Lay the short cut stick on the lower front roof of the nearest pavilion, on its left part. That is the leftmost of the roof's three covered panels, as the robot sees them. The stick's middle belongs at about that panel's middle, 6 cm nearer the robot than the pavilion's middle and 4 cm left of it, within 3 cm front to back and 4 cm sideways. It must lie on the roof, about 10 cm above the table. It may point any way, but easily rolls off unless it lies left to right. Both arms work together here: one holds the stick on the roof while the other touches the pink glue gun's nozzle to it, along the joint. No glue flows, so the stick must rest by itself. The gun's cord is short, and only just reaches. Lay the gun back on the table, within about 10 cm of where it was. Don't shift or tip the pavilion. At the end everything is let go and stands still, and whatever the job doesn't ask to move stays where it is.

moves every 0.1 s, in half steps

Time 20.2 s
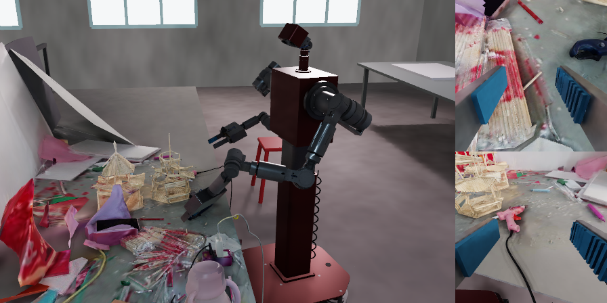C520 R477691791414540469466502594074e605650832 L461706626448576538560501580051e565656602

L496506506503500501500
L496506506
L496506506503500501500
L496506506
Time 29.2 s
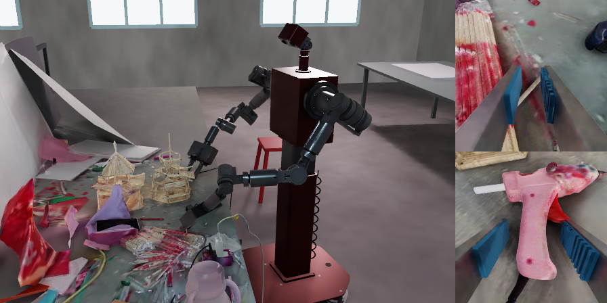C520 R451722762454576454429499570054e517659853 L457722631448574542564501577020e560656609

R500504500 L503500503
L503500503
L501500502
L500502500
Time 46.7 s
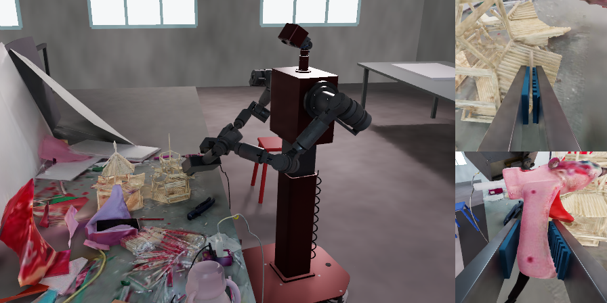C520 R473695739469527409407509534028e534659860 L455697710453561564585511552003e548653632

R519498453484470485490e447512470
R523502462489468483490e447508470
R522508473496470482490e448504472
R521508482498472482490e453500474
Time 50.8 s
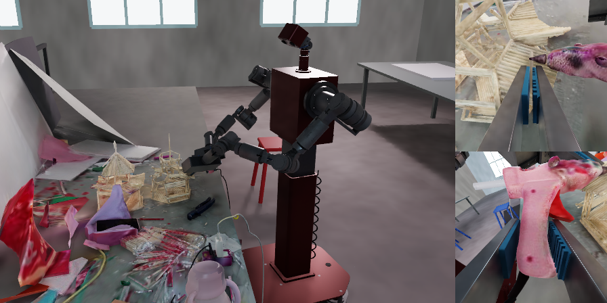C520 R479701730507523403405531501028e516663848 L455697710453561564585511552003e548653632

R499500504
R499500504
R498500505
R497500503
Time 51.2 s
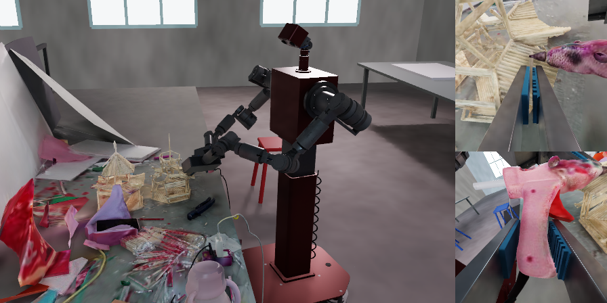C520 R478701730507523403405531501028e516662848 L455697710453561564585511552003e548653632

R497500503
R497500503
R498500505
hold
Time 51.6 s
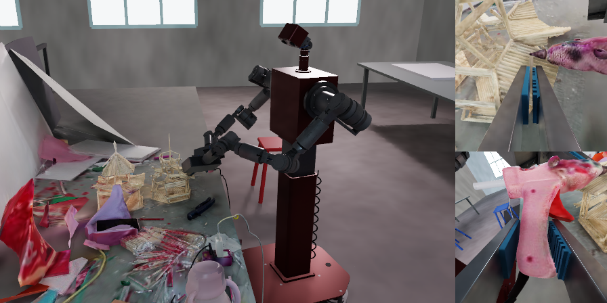C520 R478701731507523403405531501028e516662848 L455697710453561564585511552003e548653632

hold
R505488502
R510476505
R526464518
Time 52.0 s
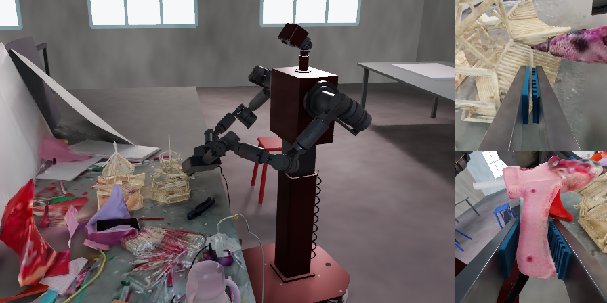C520 R479697732506524403405532502028e517661851 L455697710453561564585511552003e548653632

R540456528
R524474521
R506494506
hold
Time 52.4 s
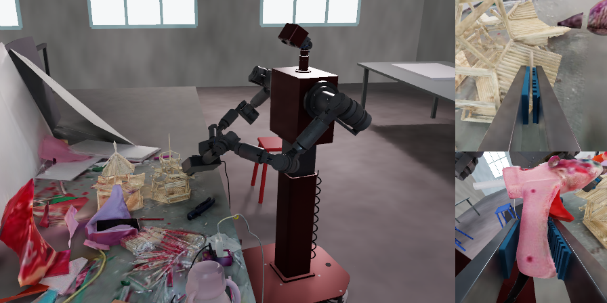C520 R483693736506524403405532502028e520657856 L455697710453561564585511552003e548653632

hold
hold
L500500500500500500514
L500500500500500500510
hold
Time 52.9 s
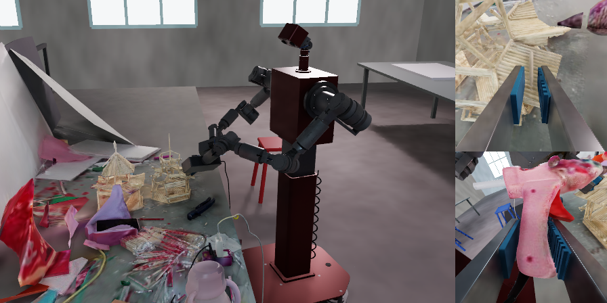C520 R483693736506524403405532502028e520657856 L455697710453561564585511552013e548653632

hold
hold
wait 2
L504488494
L507476491
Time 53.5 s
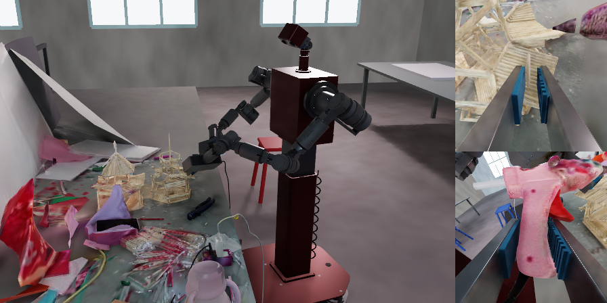C520 R483693736506524403405532502028e520657856 L456696710454561564585510551012e548653632

L519452476
L532434459
L538434446
L542440438
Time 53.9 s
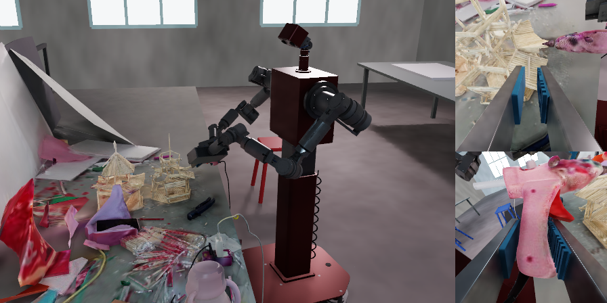C520 R483693736506524403405532502028e520657856 L463683701454561565585510551012e551654622

L523468462
L504492488
hold
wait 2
R498500501501502502490e503500501
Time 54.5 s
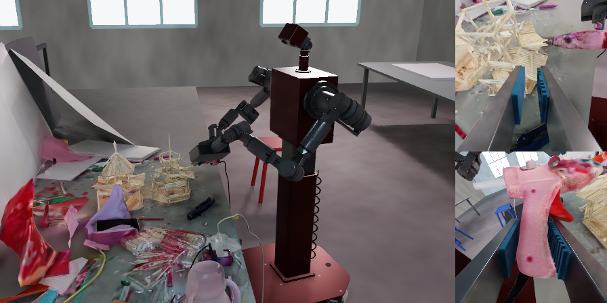C520 R483693736506524403405532502028e520657856 L465680697453561564585511552012e552654617

R496504501501506504490e508500506
R492508501503512509490e516500509
R487510505505518513490e526498514
R485512512507520514490e532496518
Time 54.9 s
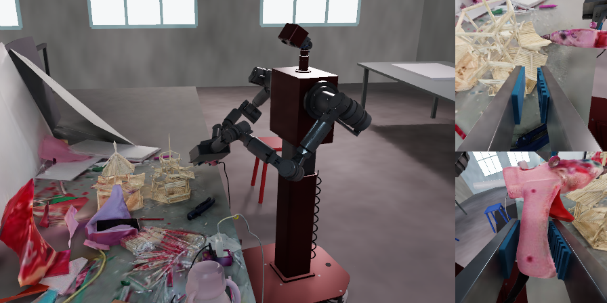C520 R481694736495526404404524512028e524657859 L465680697453561564585511552012e552654617

R483512517510524516490e535494521
R482512526513526519490e540492524
R482510534515528518490e543488525
R483508540517528517490e540486524
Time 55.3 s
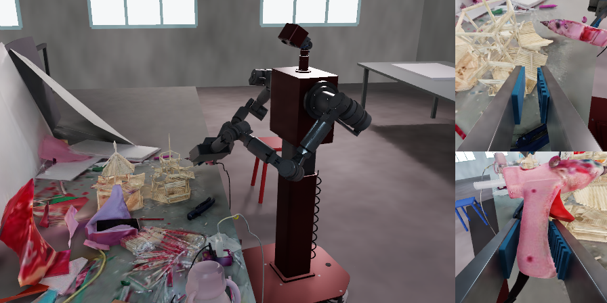C520 R477696740475532409405510530028e531656863 L465680697453561564585511552012e552654617

R485508548520526514490e538484523
R486506550519524512490e533482522
R490504548519520512490e532484518
R493502545518518508490e526486514
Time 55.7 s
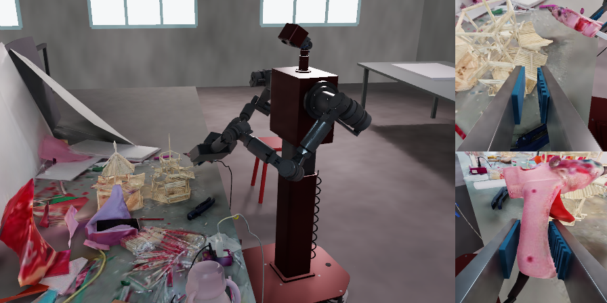C520 R474697750456540420411495546028e538652867 L465680697453561564585511552012e552654617

R496502536512514504490e519488510
R497500522508508504490e511492507
R499500509e503496503
hold
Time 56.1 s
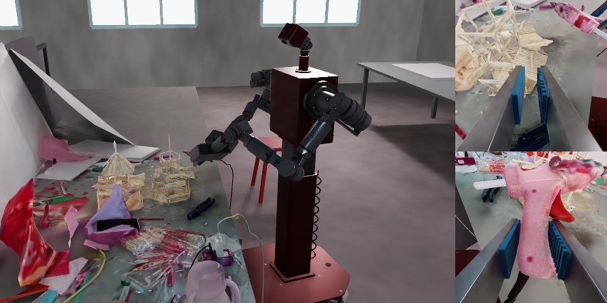C520 R474698755450544426415490552028e541651869 L465680697454561564585511552012e552654617

hold
hold
hold
R496502499e496500499
R484508497501504496490e483504493
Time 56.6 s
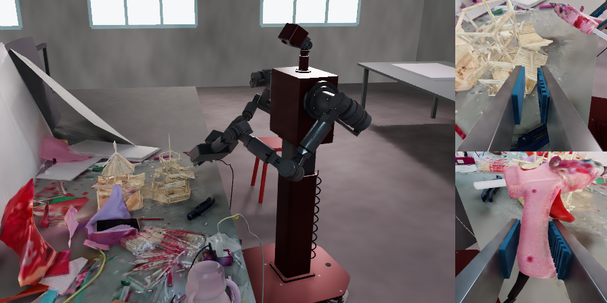C520 R474698755450544426415490552028e541651869 L465680697454561564585511552012e552654617

R470518494500508489490e466510487
R461528491502510487490e451512481
R453538493507512485490e441510477
R450544497510514481490e430506472
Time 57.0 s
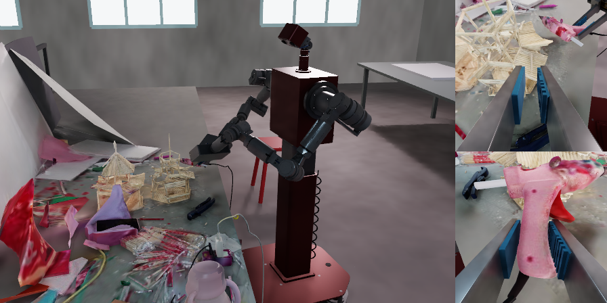C520 R465706754449553432419498559028e529653864 L465680697454561564585511552012e552654617

R450550503514514480490e426500471
R451552511519514481490e428494471
R456550520519514481490e430488472
R464544524519512483490e438482475
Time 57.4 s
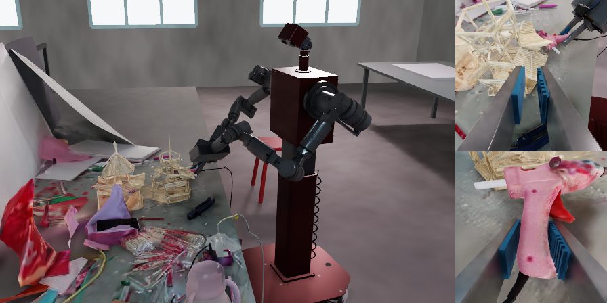C520 R457716756452567443425501566028e516652859 L465680697454561564585511552012e552654617

R470534528521510486490e448482480
R476522523516506490490e463484486
R486514515509504495490e478488493
R494504506e492496496
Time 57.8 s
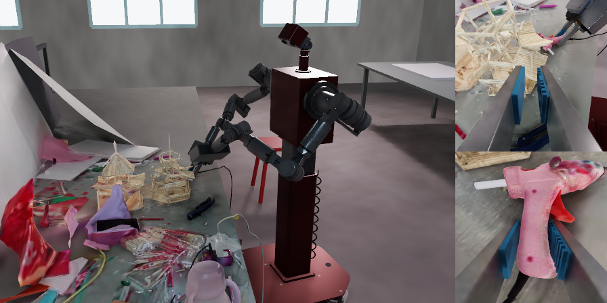C520 R452722761455577454429500570028e508649856 L465680697454561564585511552012e552654617

hold
hold
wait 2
R500504500
R500506500
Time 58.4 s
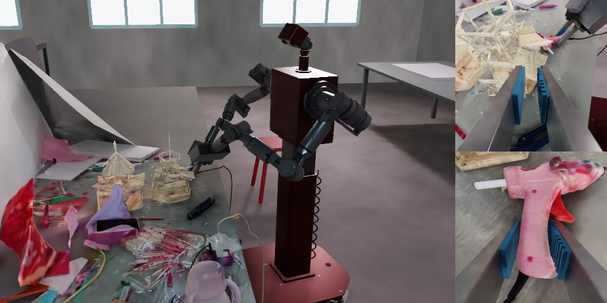C520 R452722762454577455429499570028e508649856 L465680697454561564585511552012e552654617

R500506500
R500506500
R500506500
R500500500
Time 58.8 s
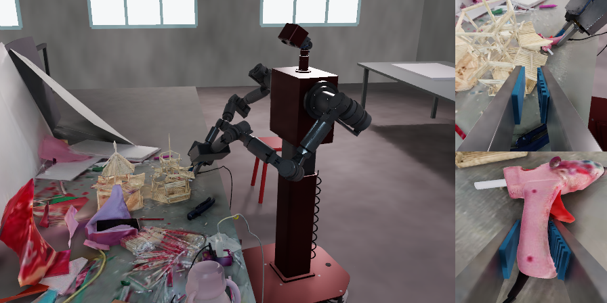C520 R451723762454576455429499570028e508649856 L465680697454561564585511552012e552654617

R500500500
hold
hold
R500500500500500500523
R500500500500500500523
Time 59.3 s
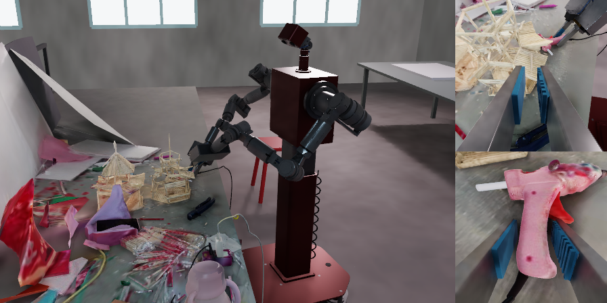C520 R451722762454576454429499570042e508649856 L465680697454561564585511552012e552654617

R500500500500500500515
hold
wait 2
R506462506500500500505
R510424511500500500505
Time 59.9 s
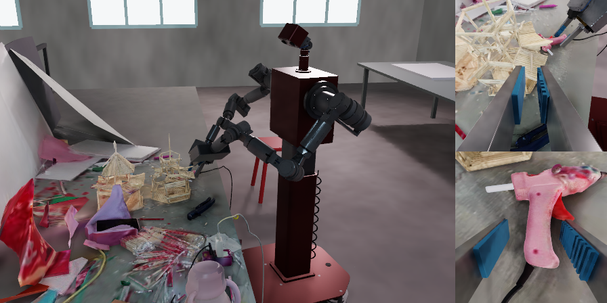C520 R453718762455577454429500570054e508647857 L465680697454561564585511552012e552654617

R516406522
R525404527
R513444519
R500486506
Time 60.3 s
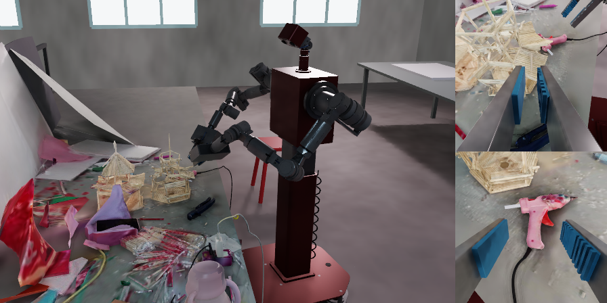C520 R456702766454576454429499570054e508640863 L465680697454561564585511552012e552654617

hold
hold
hold
hold
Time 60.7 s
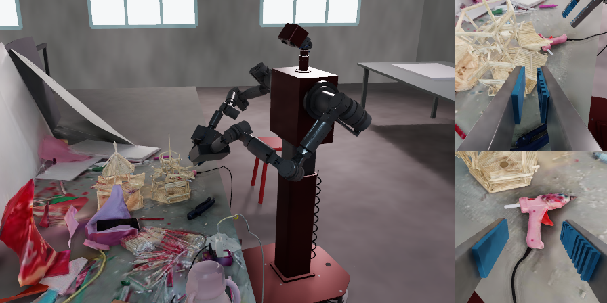C520 R456702766454576454429499570054e508640863 L465680697454561564585511552012e552654617

hold
hold
hold
hold
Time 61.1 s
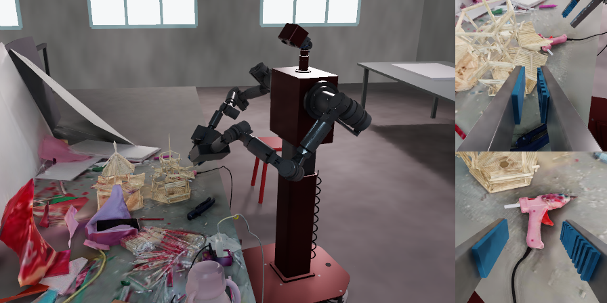C520 R456703766454576454429499570054e508640863 L465680697454561564585511552012e552654617

hold
hold
hold
hold
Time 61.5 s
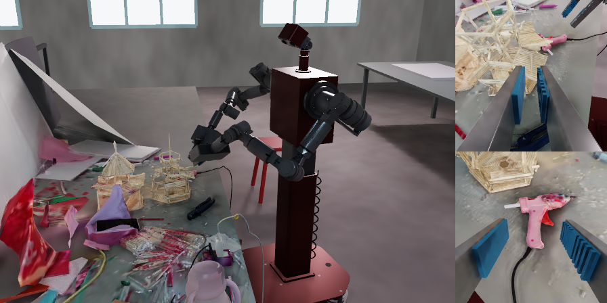C520 R456703766454576454429499570054e508640863 L465680697454561564585511552012e552654617

done
